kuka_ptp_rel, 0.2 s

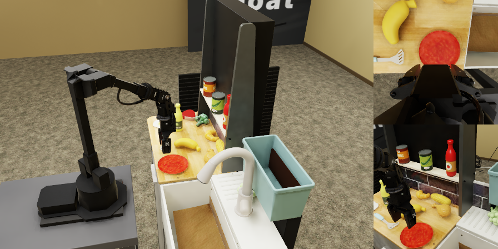R joints 36 0 33 -4 62 38, 205 134 73, 0 -8 -100, 3 -100 8, 56. Camera 126 -692 661, 15 84 -53, 98 -18 -1

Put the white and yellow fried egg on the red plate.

PTP_REL {A1 2.05, A2 1.28, A3 -1.33, A4 0.46, A5 -0.19, A6 2.84}
